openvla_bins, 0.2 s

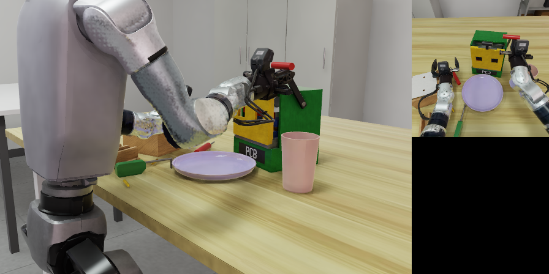R 182 -136 877, 78 -33 53, -60 -17 78, 0. L -9 -86 1122, 64 -29 72, -77 -21 60, 84. Camera 291, 0 -97 -22

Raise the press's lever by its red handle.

129 127 128 128 128 128 0 128 128 128 128 128 128 255
